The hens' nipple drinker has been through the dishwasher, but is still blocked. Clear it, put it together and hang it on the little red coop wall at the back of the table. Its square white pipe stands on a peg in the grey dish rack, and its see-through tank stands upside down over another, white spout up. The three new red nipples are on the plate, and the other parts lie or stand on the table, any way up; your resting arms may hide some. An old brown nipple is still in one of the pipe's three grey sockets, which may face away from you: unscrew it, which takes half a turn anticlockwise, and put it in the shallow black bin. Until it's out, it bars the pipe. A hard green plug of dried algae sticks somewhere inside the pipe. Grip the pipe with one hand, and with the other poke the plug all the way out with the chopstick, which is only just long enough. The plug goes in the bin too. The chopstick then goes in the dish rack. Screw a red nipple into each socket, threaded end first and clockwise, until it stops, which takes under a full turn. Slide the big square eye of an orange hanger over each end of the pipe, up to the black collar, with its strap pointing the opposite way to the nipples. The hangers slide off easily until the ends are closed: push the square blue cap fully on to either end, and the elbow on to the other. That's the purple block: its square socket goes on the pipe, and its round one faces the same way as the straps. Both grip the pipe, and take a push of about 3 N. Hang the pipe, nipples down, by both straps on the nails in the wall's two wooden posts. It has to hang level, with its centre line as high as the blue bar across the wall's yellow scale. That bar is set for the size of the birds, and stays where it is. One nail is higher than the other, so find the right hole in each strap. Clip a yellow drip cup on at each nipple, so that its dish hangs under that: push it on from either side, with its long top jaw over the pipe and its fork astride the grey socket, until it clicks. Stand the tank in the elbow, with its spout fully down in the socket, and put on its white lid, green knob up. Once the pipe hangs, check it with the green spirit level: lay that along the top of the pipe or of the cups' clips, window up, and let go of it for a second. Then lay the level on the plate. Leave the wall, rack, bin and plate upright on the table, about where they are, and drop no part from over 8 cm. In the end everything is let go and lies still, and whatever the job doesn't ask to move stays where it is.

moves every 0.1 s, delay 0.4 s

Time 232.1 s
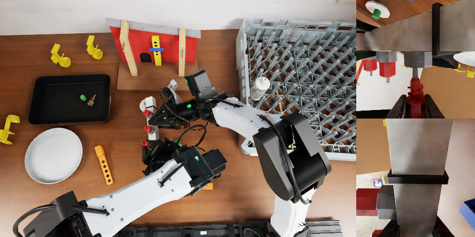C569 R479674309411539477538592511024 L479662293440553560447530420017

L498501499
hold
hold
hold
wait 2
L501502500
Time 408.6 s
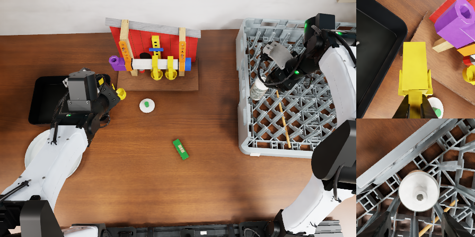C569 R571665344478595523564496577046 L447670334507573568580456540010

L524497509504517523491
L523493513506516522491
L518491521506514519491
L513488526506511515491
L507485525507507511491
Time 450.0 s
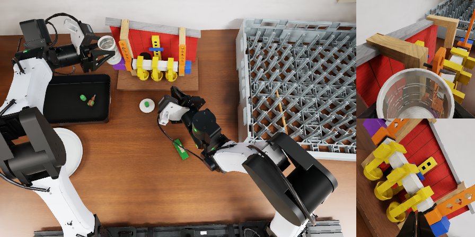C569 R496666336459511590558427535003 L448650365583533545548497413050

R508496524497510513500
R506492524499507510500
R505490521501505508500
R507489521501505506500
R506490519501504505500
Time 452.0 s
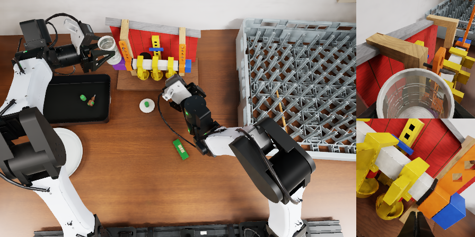C569 R500671350474516595578445530003 L448650365583533545549496413050

hold
R501499502
R502499504500499500500
R502499506500497500500
R502501507500496500500
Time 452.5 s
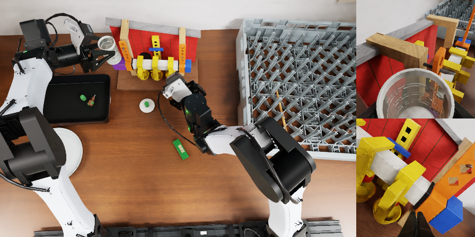C569 R500670351474516595579446531003 L448650365583533545549496413050

R500501505500497499500
R499503504499497499500
R498503505499496498500
R499503504500497499500
R500502505
R499503505500498498500
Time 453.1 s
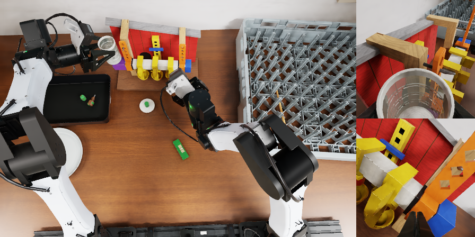C569 R501670354472516595579447532003 L448650365583533545549496413050

R499501507
R500501507
R499501506
R499500505
R500500505
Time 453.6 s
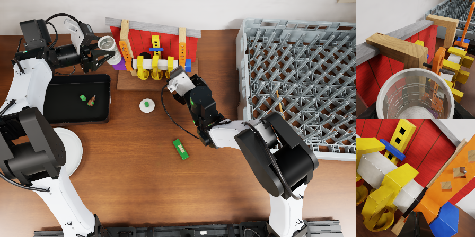C569 R502670356470517594578448535003 L448650365583533545549496413050

R500500500500500500500
hold
hold
hold
L500500501500500500526
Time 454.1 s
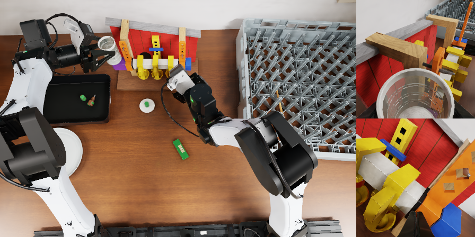C569 R501670357469518593578448536003 L448650365583533545549496413050

L499500501500500500526
L500498500500501499517
L502496499
L502496499
L502495500
L502495500
L501496500
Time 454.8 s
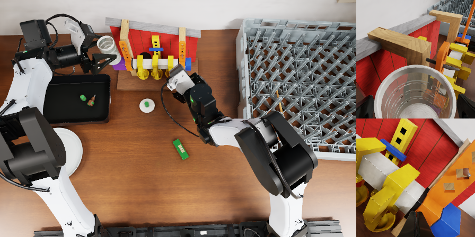C569 R501670357469518593578448536003 L448652365582536546550496414075

L498496500
L494496500
L489494497
L484493495
L474489491
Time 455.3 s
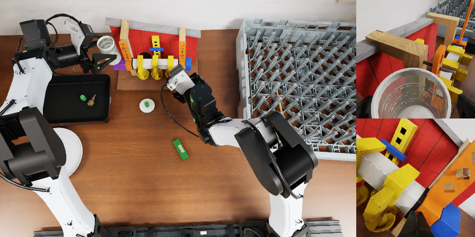C569 R501670357469518593578448536003 L448650365583534544549495413075

L467486488503498501500
L465484487505498502500
L467484486505499503500
L477490486505499504473
L485499487505499506473
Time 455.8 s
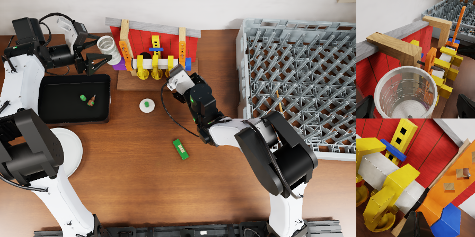C569 R501670357469518593578448536003 L443647361584534543548491413075

L502514484501498507487
L515523479498497508500
L515513482498497507500
L518511482496496507500
L522515482496495508500
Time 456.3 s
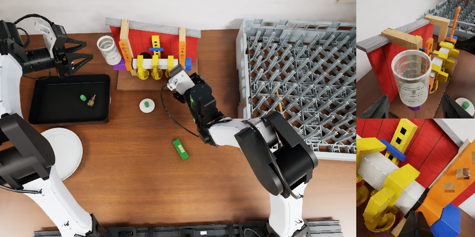C569 R501670357469518593578448536003 L436646356582536544550493414048

L523520481494494508500
L523524480492493508500
L522526480492492508500
L522527479492492508500
L522527479492491508500
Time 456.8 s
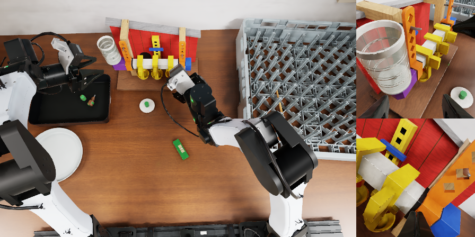C569 R501670357469518593578448536003 L443656349577543546553497415048

L522528480492491509500
L520528480492491509500
L519528481493491509500
L516525483494491508500
L513521485494491507500
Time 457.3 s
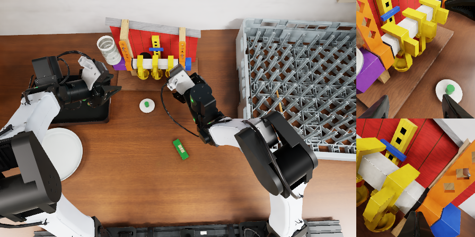C569 R501670357469518593578448536003 L453669342571553547558496418048

L509516487495492506500
L504508491497493505500
L503505493499494505500
L503504494500494505500
L504504493500495504500
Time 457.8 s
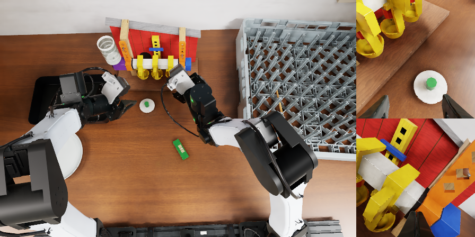C569 R501670357469518593578448536003 L462680336564562546562494422048

L503504493499495504500
L502503494499495503500
L502502494500496503500
L502502494500496503500
L502500494500496503500
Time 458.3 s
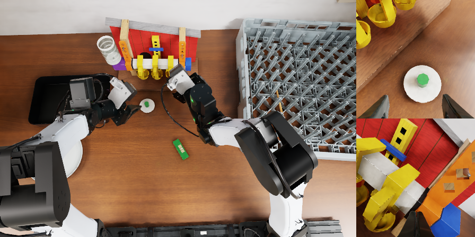C569 R501670357469518593578448536003 L464684334560565546565494424048

L500498496501496503500
L499496497502497502500
L498495498502497502500
L498495497501497502500
L498495497501497502500
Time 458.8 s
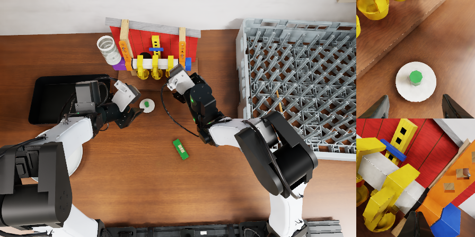C569 R501670357469518593578448536003 L466687333558567546566494425048

L499495498
L499498499
hold
hold
hold
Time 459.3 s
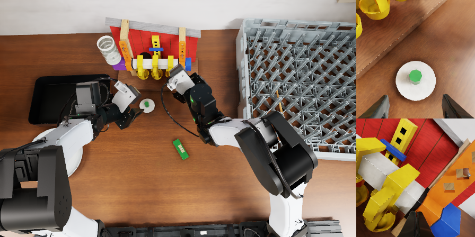C569 R501670357469518593578448536003 L466685332556568548568496426048

hold
hold
L507506504501500499500
L512511507501499499500
L511514504
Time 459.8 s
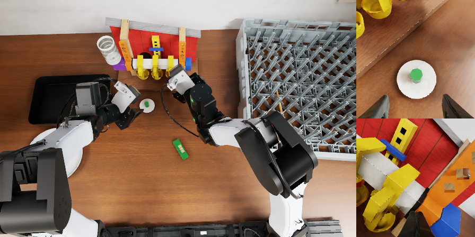C569 R501670357469518593578448536003 L465686332555568548568496427048

L509523502495498499500
L506527503494497499500
L507527504494498500500
L505525503494498500500
L503519503496498500500
L502516505497498500500
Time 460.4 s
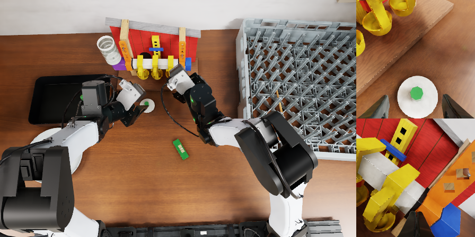C569 R501670357469518593578448536003 L470685336556564553569500427048

L502516505497499500500
L502519505496499500500
L502517507497499500500
L502514508
L501510507
